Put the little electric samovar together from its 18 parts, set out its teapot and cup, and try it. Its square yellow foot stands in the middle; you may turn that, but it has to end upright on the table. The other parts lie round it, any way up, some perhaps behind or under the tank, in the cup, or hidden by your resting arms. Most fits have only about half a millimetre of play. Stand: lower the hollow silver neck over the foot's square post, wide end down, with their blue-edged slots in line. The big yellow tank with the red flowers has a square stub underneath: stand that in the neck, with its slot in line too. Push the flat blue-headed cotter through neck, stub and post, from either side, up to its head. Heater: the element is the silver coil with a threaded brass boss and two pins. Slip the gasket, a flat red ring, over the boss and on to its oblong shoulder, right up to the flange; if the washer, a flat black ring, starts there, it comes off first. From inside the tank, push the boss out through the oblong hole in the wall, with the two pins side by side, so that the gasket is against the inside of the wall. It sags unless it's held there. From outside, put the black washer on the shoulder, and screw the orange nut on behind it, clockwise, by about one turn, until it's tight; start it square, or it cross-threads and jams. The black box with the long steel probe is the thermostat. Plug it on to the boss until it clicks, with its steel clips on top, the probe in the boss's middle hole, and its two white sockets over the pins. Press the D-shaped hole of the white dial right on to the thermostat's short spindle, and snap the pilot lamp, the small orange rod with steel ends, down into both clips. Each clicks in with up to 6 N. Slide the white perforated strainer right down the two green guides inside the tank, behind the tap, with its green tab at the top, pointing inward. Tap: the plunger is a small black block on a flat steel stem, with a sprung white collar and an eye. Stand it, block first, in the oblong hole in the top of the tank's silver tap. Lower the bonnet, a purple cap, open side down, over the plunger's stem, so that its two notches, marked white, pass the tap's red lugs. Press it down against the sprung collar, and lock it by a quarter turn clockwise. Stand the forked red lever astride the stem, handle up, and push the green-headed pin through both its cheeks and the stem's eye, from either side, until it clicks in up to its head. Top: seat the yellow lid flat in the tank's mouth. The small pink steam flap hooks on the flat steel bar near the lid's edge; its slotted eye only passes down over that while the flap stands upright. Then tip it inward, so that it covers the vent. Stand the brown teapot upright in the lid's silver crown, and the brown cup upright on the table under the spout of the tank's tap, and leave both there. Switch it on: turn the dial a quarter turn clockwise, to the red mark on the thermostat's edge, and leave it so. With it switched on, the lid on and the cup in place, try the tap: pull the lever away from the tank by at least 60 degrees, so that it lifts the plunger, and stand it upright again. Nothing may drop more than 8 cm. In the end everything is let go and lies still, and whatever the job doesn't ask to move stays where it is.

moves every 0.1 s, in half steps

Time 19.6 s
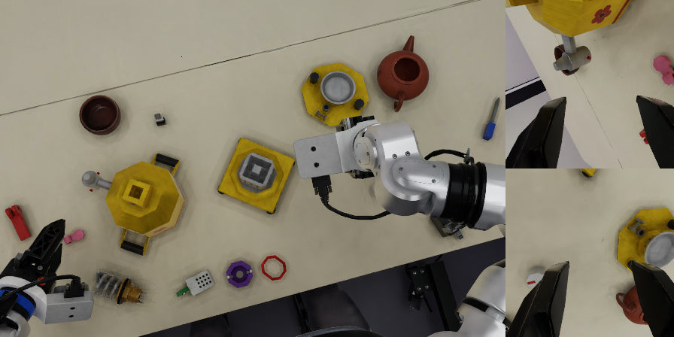C578 R537686298485596523486475596047e577637265 L436686268521559578462578450051e444659194

R553468527490552553500 L548482515511554560495
R555468529490554553500 L546482513511554560495
R556466531490556553500 L546482513510554562500
R555468529490556553500 L544484512509552561500
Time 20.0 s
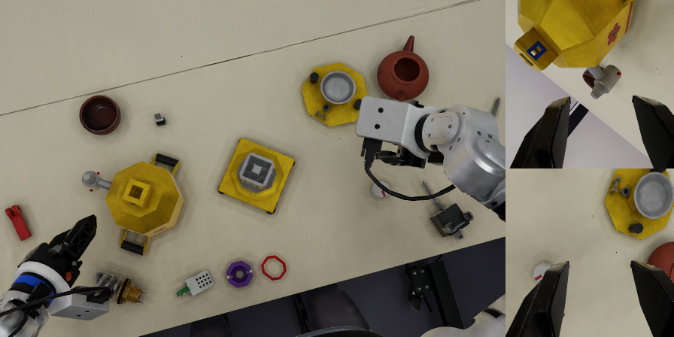C578 R549683302466591523527486595047e587637256 L445682271524563574423559475046e443659198

R556466531490554551500 L544484512509552559500
R541470526495542542500 L547486511509552559500
R530474521497532532500 L547488511509552559500
R514482511500516518500 L545490510509552558500
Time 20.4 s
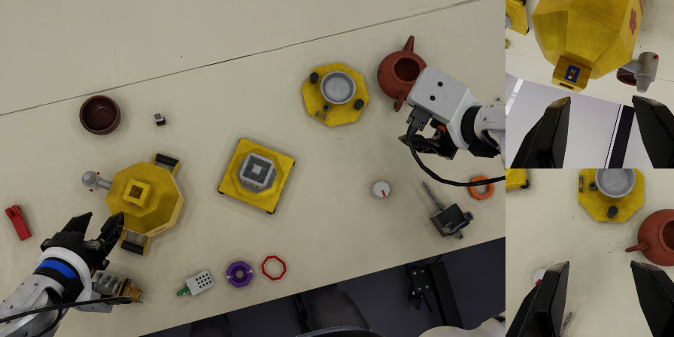C578 R557680305454584529552499586047e590636251 L453678273525567570404527508046e441656202

R505488507502508509500 L542490512509550558500
R499492504e502508498 L531494509506538545500
R500494502 L523496507505528532500
R500492502 L511500505503514515500
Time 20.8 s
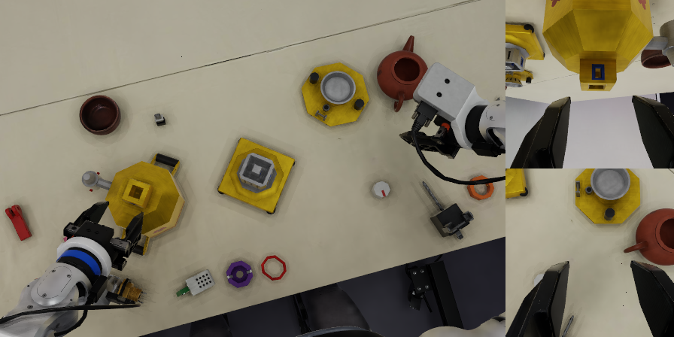C578 R557680306452582530554501584047e591637251 L459677275523571567405501531046e439652205

R500492502 L503500505503506507500e498488502
L499500504e498490498
L497498503
L499498504
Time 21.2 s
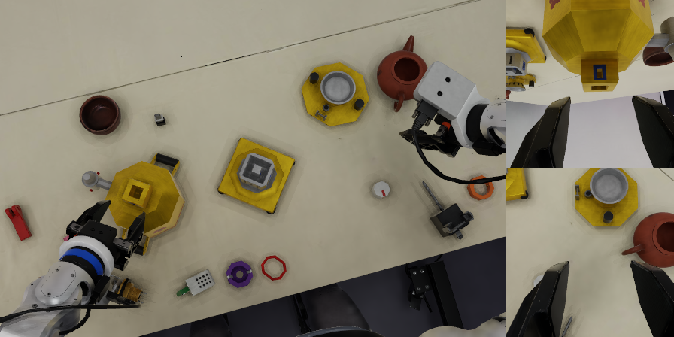C578 R557679306452582531554500584047e591637251 L459677275523571567406499533046e439650205

L497498503
L497498503
L499498504
hold
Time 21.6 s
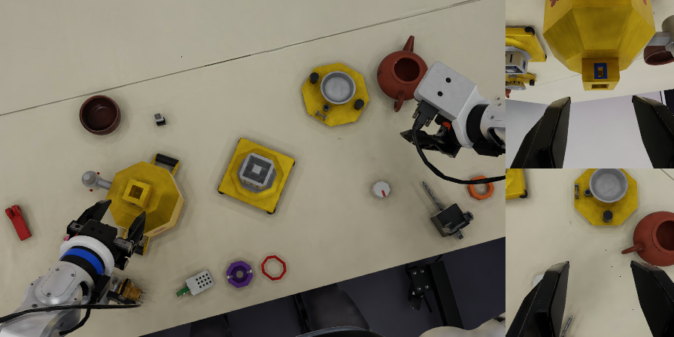C578 R557679306452582531554500584047e591637251 L460677275523570567406499533046e439650205

hold
hold
hold
L501508506
L503516513
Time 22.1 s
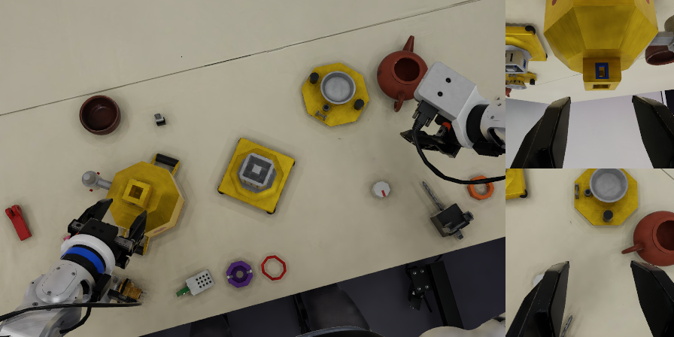C578 R557679306452582531554500584047e591637251 L460677276524570567406500533046e439651206

L504524519
L504526519498498500500
L504526517e500496510
L502518509e497486503
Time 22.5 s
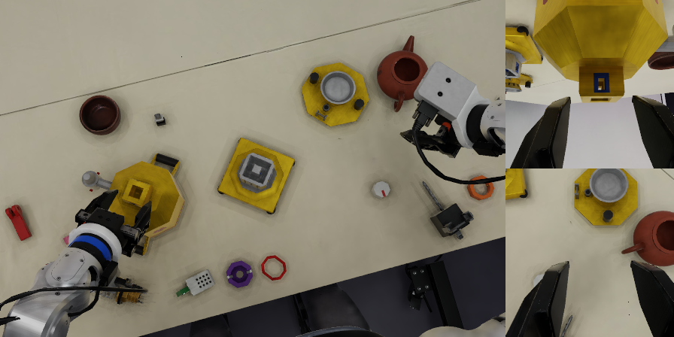C578 R557679306452582531554500584047e591637251 L460681279523570567405500532046e439652209

L503514507
L506510508
L504512511
L502512509
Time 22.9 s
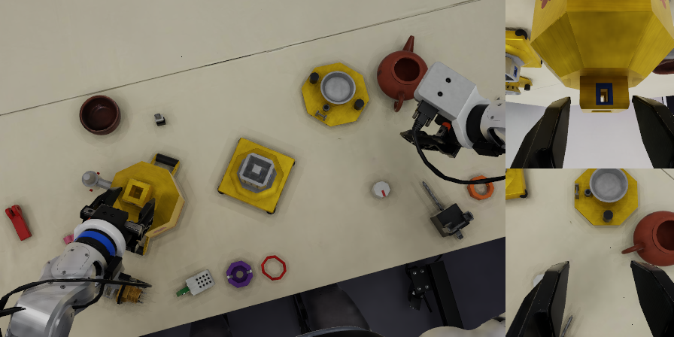C578 R557679306452582531554500584047e591637251 L461683281524571567405501532046e439652210

L502512511e497490505
L502510511e497486505
L503508507
L504504501
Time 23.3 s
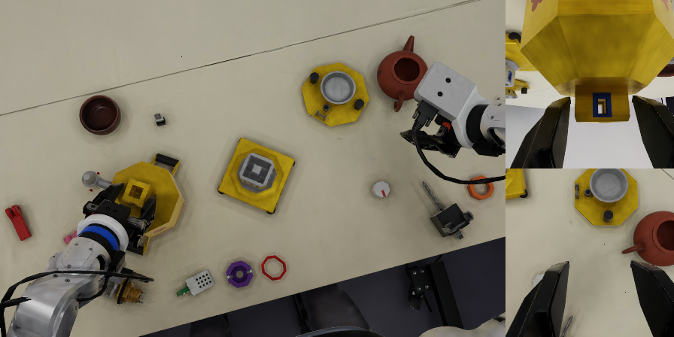C578 R557679306452582531554500584047e591637251 L461685282523571567405500532046e439651211

L502500500500500498460
L502498500500500498460
L500498500500500500469
L500498500502500500469
L500498500500500500469
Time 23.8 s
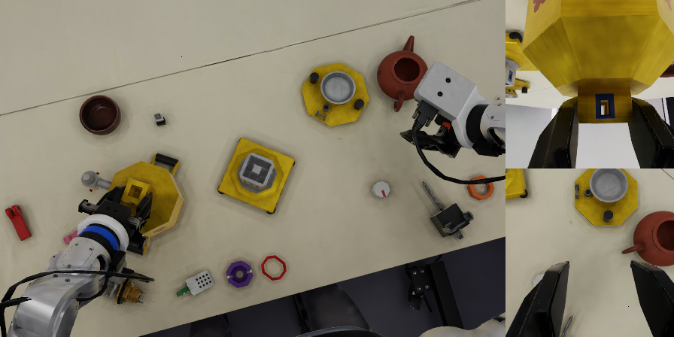C578 R557679306452582531554500584047e591637251 L462685282523570567405501532032e439651211

hold
hold
hold
hold
